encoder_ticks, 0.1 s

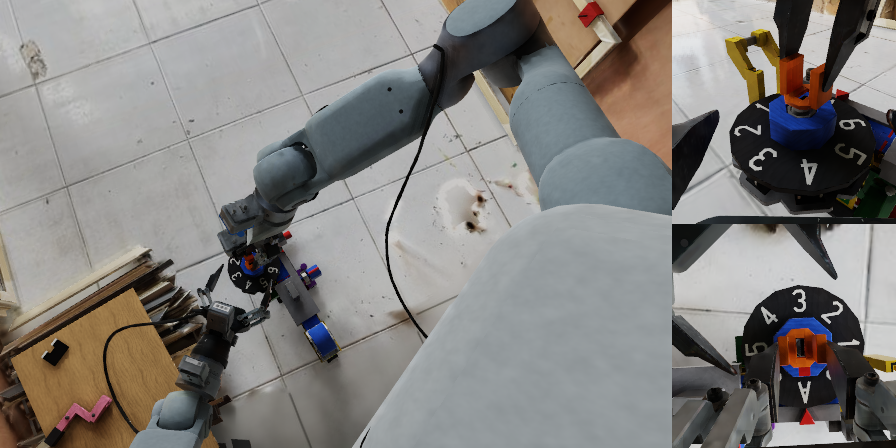R joints -5 47 -68 92 50 -40 -13, 420 -76 148, 12 34 -93, 93 -37 -1, 30. L joints 20 -63 82 -56 -58 -46 14, 417 -56 126, 32 -92 -21, -94 -33 0, 101. Camera 124 44 1181, 19 -26 -95, -80 -60 0
1993,2588,1279,3093,2617,1596,1902,30,2279,1334,2985,1416,1384,1527,2211,101

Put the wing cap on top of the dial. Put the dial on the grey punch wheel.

2017,2598,1243,3087,2636,1605,1917,0,2279,1334,2985,1416,1384,1527,2211,101
